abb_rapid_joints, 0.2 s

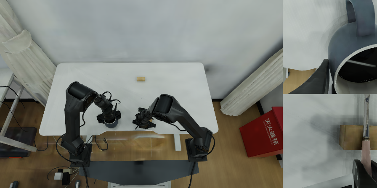R joints 64 134 -55 -34 22 111, 168 -45 35, 14 -12 -98, -25 -96 8, 11. L joints -31 118 -37 13 14 -59, 205 178 67, -2 2 -100, 22 -98 -2, 89. Camera -169 1 1101, 47 -3 -88, -4 -100 1
T_ROB_R: MoveAbsJ [64.3,133.9,-55.0,-34.1,22.1,111.4], vmax, fine, tool0;
T_ROB_R: g_MoveTo 10.7;
T_ROB_L: MoveAbsJ [-30.9,118.1,-36.8,13.3,13.7,-58.5], vmax, fine, tool0;
T_ROB_L: g_MoveTo 89.2;

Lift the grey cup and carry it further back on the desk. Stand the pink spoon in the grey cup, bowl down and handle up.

T_ROB_R: MoveAbsJ [64.3,131.7,-54.3,-31.8,23.3,108.9], vmax, fine, tool0;
T_ROB_R: g_MoveTo 0.0;
T_ROB_L: MoveAbsJ [-31.1,113.2,-37.1,9.8,18.8,-55.1], vmax, fine, tool0;
T_ROB_L: g_MoveTo 48.2;
